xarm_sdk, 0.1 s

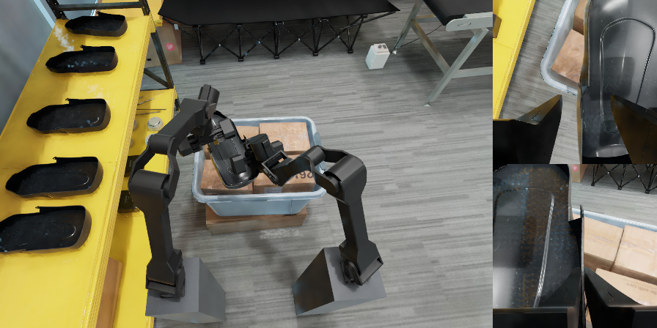R 429 6 23, 74 31 -59, 34 -94 -5, 2. L 422 147 91, 24 3 -97, 33 -94 5, 43. Camera -125 36 860, 52 -1 -86, -7 -100 -3
right.set_servo_cartesian([428.6, 5.9, 22.6, -175.1, -53.4, 16.2])
right.set_gripper_position(22)
left.set_servo_cartesian([421.6, 147.3, 91.1, 176.9, -13.8, 20.3])
left.set_gripper_position(428)

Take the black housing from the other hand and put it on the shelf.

right.set_servo_cartesian([428.7, 5.9, 22.7, -175.1, -53.4, 16.2])
right.set_gripper_position(0)
left.set_servo_cartesian([415.9, 146.0, 62.2, 179.1, -13.8, 20.3])
